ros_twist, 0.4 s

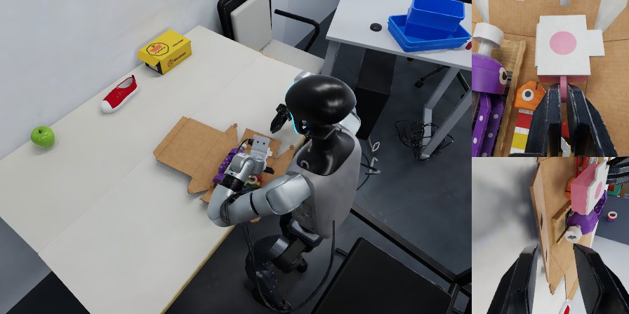R 237 -175 64, 4 85 -52, -2 52 85, 30. L 191 -31 58, 24 -60 -77, -93 -37 0, 5. Camera -145 516 958, 37 -46 -81, -78 -63 0

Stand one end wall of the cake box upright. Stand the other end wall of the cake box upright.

right_twist: {linear: {x: 0.016, y: -0.003, z: -0.026}, angular: {x: 0.03, y: -0.10, z: 0.06}}
right_gripper: {position: 0.030}
left_twist: {linear: {x: 0.000, y: 0.000, z: 0.000}, angular: {x: 0.00, y: 0.00, z: 0.00}}
left_gripper: {position: 0.000}
